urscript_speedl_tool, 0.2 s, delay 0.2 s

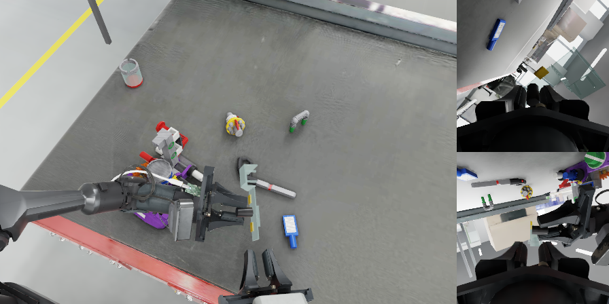R 57 611 126, -12 12 99, -97 -23 -9, 14. L 23 621 219, 99 7 -13, 14 -78 61, 18. Camera 760, 0 87 49, 100 0 0

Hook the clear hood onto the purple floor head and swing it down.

speedl(in_tool([0.000, 0.000, 0.000, 0.00, 0.00, 0.00]), a=5) # right
rq_move(209) # right
speedl(in_tool([0.000, 0.000, 0.000, 0.00, 0.00, 0.00]), a=5) # left
rq_move(255) # left
